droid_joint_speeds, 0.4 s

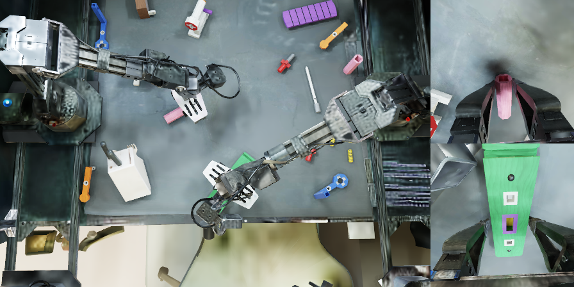R joints 26 39 -20 -2 73 -23, -216 -11 20, 5 -3 -100, 64 77 1, 62. L joints 1 12 25 0 50 -29, 8 115 23, -1 -2 -100, -87 -50 2, 24. Camera -291 28 1039, 18 1 -98, -1 -100 -1

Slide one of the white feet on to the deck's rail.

[0.00, 0.00, 0.00, 0.00, 0.00, 0.00, 0.00, 0.00, 0.00, 0.01, 0.00, -0.01, 0.00, 1.00]
